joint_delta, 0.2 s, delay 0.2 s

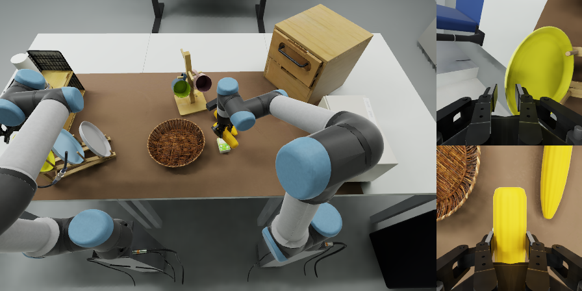R joints -158 -79 113 -123 -90 -13, 423 -77 124, -1 0 -100, 57 -82 0, 39. L joints -173 -99 115 -91 -51 -23, 317 719 269, -28 60 -75, 32 -68 -66, 26. Camera -193 -9 1022, 52 -3 -85, -4 -100 1

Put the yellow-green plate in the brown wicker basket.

R500500499500500500461 L513505515469501517475
